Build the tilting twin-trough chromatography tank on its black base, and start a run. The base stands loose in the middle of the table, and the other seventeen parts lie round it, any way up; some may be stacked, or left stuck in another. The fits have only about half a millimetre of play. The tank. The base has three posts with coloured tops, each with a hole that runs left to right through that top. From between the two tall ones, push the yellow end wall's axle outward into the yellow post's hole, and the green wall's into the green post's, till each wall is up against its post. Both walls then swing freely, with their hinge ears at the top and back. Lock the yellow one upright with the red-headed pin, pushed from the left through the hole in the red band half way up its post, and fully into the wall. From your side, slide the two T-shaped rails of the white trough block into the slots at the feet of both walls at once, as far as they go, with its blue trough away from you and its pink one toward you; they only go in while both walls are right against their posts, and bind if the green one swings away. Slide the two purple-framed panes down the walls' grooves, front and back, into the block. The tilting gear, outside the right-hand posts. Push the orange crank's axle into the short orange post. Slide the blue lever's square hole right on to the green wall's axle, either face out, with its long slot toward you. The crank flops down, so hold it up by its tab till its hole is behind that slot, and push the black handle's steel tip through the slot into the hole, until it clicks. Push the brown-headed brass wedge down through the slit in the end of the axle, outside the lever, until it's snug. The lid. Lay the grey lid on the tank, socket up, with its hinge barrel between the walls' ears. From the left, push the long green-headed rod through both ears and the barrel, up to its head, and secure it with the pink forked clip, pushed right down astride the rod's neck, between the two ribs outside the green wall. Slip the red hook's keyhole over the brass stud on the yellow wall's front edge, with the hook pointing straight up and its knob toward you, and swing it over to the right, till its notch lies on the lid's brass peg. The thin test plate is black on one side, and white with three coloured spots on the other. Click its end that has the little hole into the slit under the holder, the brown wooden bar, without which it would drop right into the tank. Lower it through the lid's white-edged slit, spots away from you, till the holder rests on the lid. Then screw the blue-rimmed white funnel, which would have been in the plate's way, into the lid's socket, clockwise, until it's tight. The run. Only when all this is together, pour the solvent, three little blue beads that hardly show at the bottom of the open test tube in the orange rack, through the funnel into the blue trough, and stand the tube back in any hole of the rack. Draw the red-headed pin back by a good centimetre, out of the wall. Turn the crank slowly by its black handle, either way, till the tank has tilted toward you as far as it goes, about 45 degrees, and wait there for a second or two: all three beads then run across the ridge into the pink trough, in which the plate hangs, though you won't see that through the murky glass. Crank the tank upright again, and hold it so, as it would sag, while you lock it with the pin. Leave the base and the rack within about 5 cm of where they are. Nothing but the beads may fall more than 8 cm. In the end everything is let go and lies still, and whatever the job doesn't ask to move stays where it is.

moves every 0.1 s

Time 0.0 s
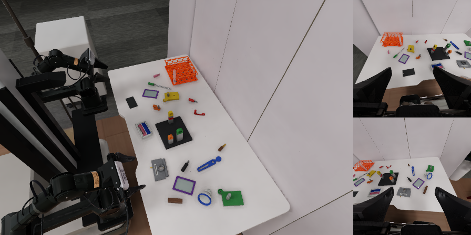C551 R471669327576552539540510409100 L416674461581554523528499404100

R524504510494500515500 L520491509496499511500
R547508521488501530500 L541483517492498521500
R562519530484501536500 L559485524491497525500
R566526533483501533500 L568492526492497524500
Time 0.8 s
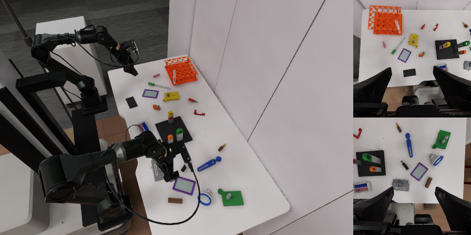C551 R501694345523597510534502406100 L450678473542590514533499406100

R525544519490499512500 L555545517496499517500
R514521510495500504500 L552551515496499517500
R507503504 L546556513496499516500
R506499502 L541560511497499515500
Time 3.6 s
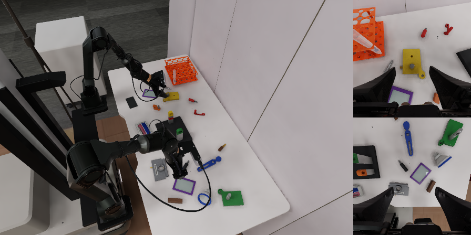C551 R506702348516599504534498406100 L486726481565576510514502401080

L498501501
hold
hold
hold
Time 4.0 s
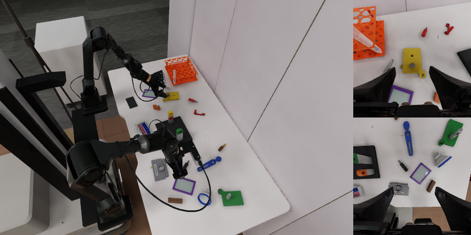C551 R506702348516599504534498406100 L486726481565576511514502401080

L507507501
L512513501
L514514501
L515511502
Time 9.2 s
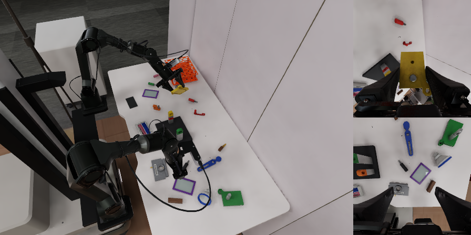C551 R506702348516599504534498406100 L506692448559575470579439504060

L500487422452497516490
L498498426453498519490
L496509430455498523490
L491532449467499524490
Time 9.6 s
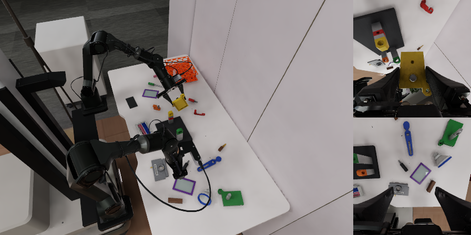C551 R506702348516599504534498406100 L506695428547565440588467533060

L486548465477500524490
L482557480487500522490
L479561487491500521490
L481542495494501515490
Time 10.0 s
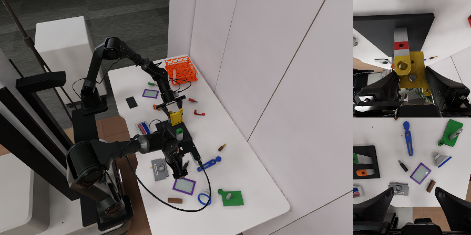C551 R506702348516599504534498406100 L502714423534566433592492538060

L484521501495502509490
L491502501496502503490
L495494500496502501490
L496494497497502500490
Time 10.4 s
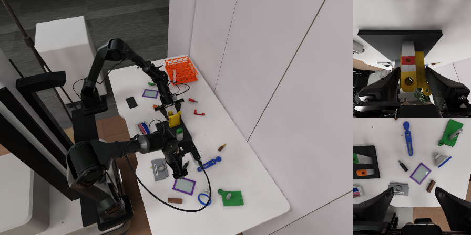C551 R506702348516599504534498406100 L499720425530567432592499539060

L495494495497502500490
L495494494497503500490
L495494494497503500490
L497493495497502500490
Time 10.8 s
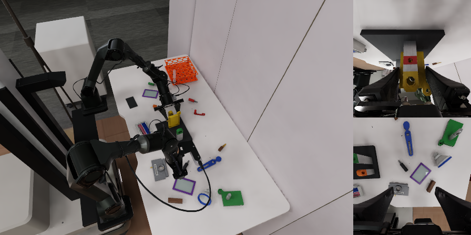C551 R506702348516599504534498406100 L498720424528566431593500538060

L498495497
L500496498
L501497499
L501497500
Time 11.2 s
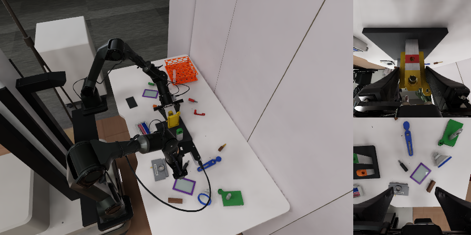C551 R506702348516599504534498406100 L498720423527566430593501537060

L501497500
L501498500
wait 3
L499499499
L498499499
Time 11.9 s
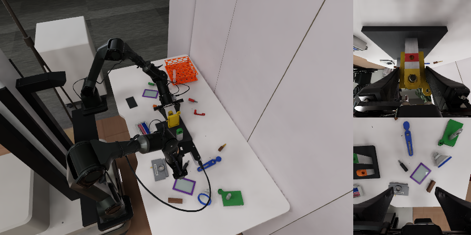C551 R506702348516599504534498406100 L498719423528565430593501537060

hold
L499501500
L498501502
L498501503
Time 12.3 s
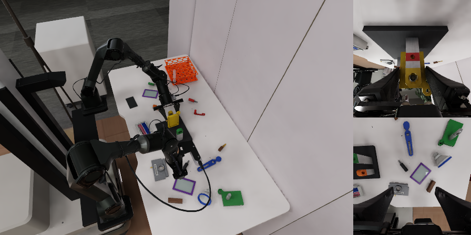C551 R506702348516599504534498406100 L497719423528565429593501537060

L497500504
L498500505
L498500504
L499501502
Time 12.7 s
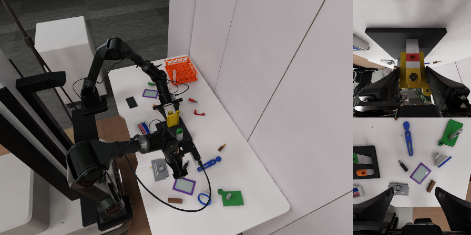C551 R506702348516599504534498406100 L497719424528565429593501537060

L498501501
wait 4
L499500503
L498500506
L496501508
L500500500
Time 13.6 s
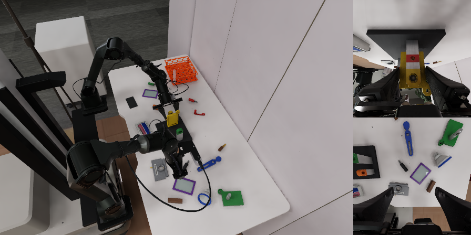C551 R506702348516599504534498406100 L497719425528565429593501537060

L500500500
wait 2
L500500501
L498500504
L497500507
L496501508501501500490
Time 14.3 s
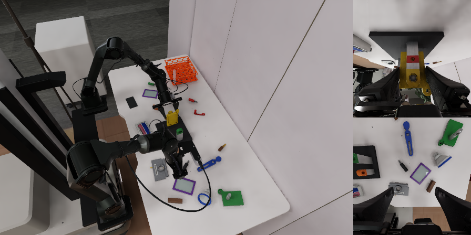C551 R506702348516599504534498406100 L496719426528565429593501537060

L495501508
L496500506
L497500503
L498500501
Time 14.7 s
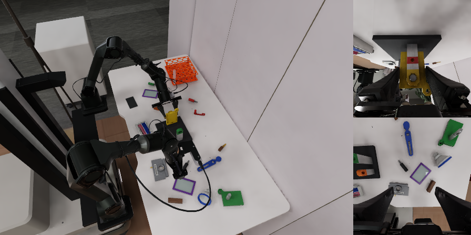C551 R506702348516599504534498406100 L495719428528565430593501537060

hold
L499500501500501500514
L499500501500501500512
L499500500500501500510
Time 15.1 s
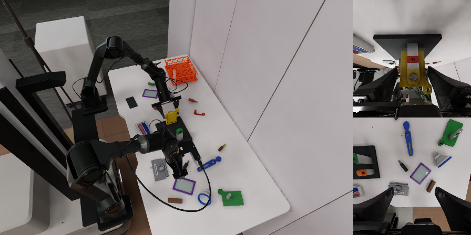C551 R506702348516599504534498406100 L495718428527565429593501537071

hold
L500503501
L500502501
L498496507
L495491514
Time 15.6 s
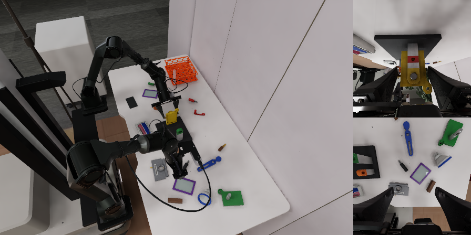C551 R506702348516599504534498406100 L495718429527565429593500536071

L491482522
L488476527
L489483519
L492492509
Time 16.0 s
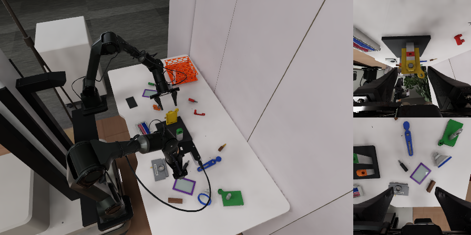C551 R506702348516599504534498406100 L493711437528565430593498536071

L496499501
L497501498
L498501498
L498501498
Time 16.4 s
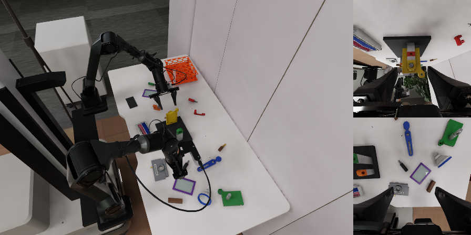C551 R506702348516599504534498406100 L492711437528565430593500536071

L499501498
L499500499
hold
hold
L505505505509510492464
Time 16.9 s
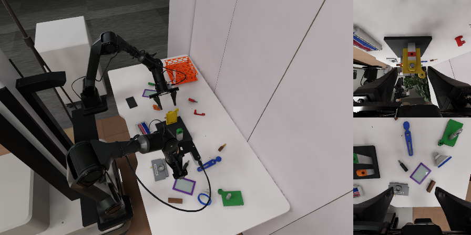C551 R506702348516599504534498406100 L492711437527566430593500536064

L510511511517520484464
L515515517523529477477
L518519522526532475500
L519521525526533475500
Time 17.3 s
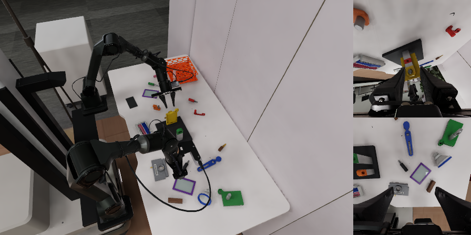C551 R506702348516599504534498406100 L494714440523573436597477509035

L520520526526534476500
L522518527526535476500
L523517528526535477500
L524516529526536477500
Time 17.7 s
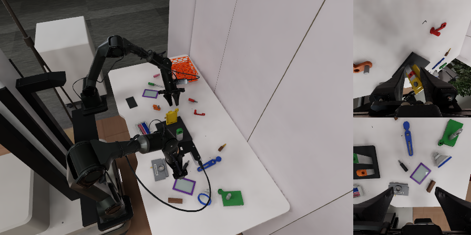C551 R506702348516599504534498406100 L500719448520584450580457459035

L525515530527536478500
L526514531527537479500
L528512531527537480500
L528511532527537481500
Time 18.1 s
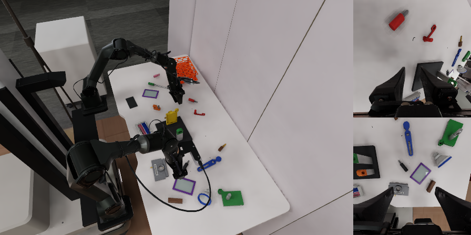C551 R506702348516599504534498406100 L506723457521592465545460420035

L529509532527537482500
L530507533528538483500
L531505533528538484500
L531503533529538486500
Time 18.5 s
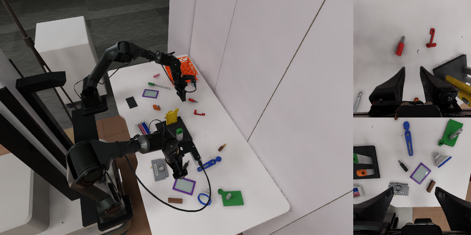C551 R506702348516599504534498406100 L514725467525595482501481402035

L532501532529538487500
L524501522521526491500
L515501513512514494500
L509501506504505496500
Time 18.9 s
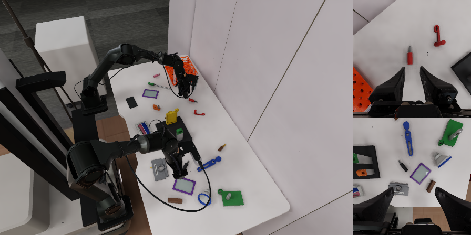C551 R506702348516599504534498406100 L518725473529596493473501404035

L508502503502502497500
L507502503501501497500
L507502503501500497500
L506501503
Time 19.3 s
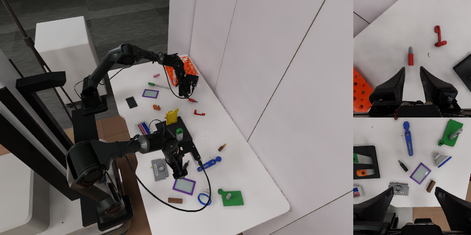C551 R506702348516599504534498406100 L519726473530595494472503404035

L504500502
L503499501
hold
hold
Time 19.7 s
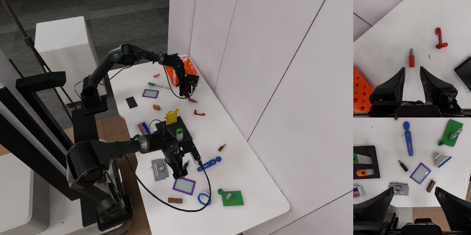C551 R506702348516599504534498406100 L520726474531595494472504404035

hold
hold
L502508500
L504514499
L506517499
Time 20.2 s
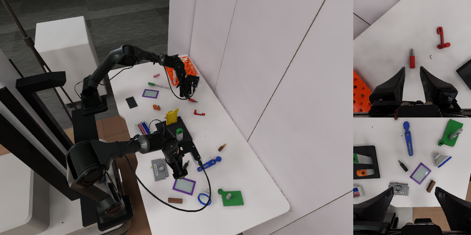C551 R506702348516599504534498406100 L521728474531595494472503404035

L506515498499499500500
L505512498
L504506497
L504505497
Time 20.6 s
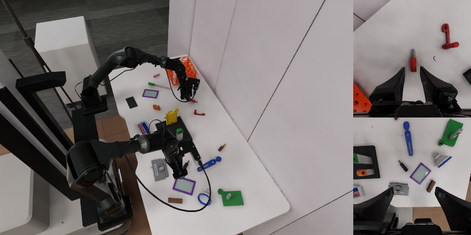C551 R506702348516599504534498406100 L522733474531595494472503404035

L504505496
L505507496
L505508495
L504506496
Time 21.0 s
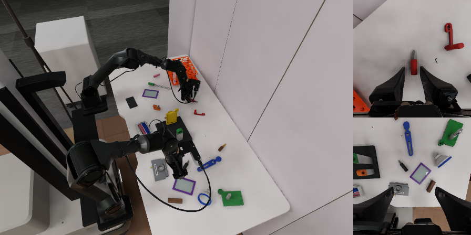C551 R506702348516599504534498406100 L523735474531595495472503404035

L503503496
L502500496
L502499496
L502499496
L501499496
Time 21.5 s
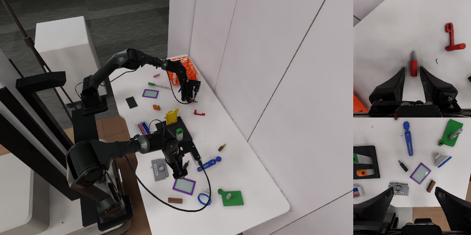C551 R506702348516599504534498406100 L523736474531595494472503404035

L501499497
L500499498
hold
hold
